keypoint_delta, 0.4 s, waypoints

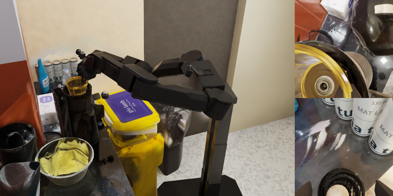R -446 1130 1995, -67 70 23, 33 1 94, 62. L -326 914 1502, -51 83 22, 68 23 70, 6. Base. Camera 1262, 0 56 83, 100 0 0

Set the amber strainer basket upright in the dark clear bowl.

R498502501500499504497499496 L499509500497499495505502503 B500500500
